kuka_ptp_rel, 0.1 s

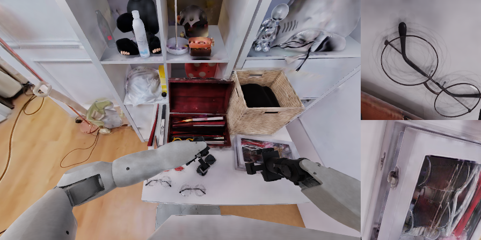R joints 30 -63 7 136 45 -36 65, 325 -302 177, 34 -2 -94, 93 14 33, 80. L joints 33 30 -75 -107 -63 17 92, 396 8 82, 18 12 -98, -59 81 0, 75. Torso joints -248. Base. Head 0 58. Camera 160 60 804, 53 0 -85, 0 -100 0

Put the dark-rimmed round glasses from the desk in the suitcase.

R: GRIP(79.5)
L: PTP_REL {A1 0.38, A2 -0.68, A3 -1.77, A4 0.48, A5 0.49, A6 1.31, A7 -0.72}
L: GRIP(76.2)
